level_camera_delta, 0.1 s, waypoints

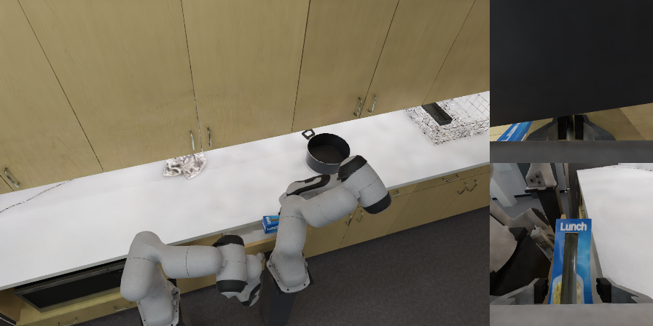R 194 1506 907, -57 78 -26, -31 9 95, 59. L 107 1659 786, 74 -10 66, -6 98 20, 9. Camera 1541, 0 76 65, 100 0 0

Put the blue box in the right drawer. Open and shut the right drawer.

R494502507502500502490 L498499498500499499491
